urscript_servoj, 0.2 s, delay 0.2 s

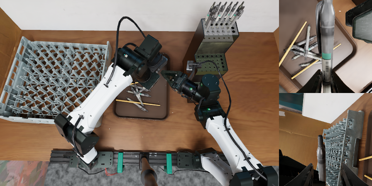R joints 13 68 36 20 -40 65, 330 -72 273, 60 79 -16, 15 -30 -94, 30. L joints -38 105 113 -79 7 4, 308 -11 264, 18 -28 -94, -68 -73 9, 10. Camera 24 19 906, 34 1 -94, 2 -100 -1
servoj([0.2262, 1.1861, 0.6348, 0.3457, -0.7068, 1.1315]) # right
rq_move(174) # right
servoj([-0.6665, 1.8383, 1.9638, -1.3725, 0.1225, 0.0619]) # left
rq_move(229) # left

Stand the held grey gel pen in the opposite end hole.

rq_move(173) # right
servoj([-0.7420, 1.8437, 1.9622, -1.3772, 0.1195, 0.0566]) # left
rq_move(255) # left
